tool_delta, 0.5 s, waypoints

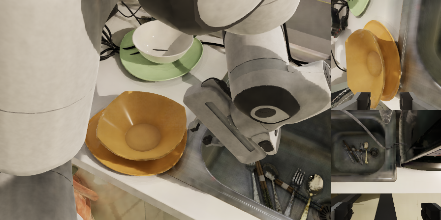R 451 379 259, 1 100 5, 86 1 -51, 78. L 81 629 507, -66 72 19, 67 69 -27, 33. Camera 733, 1 74 67, 100 -1 0

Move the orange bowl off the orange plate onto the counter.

L513496514500506497499
